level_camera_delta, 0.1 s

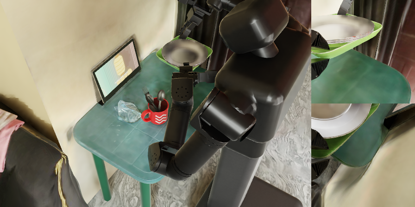R 128 1027 1359, -49 86 -16, -6 15 99, 15. L 141 1028 1102, 12 58 81, 4 81 -58, 15. Camera 1138, 0 75 66, 100 0 0

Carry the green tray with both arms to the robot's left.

R487465482500499500485 L488467483501500500485
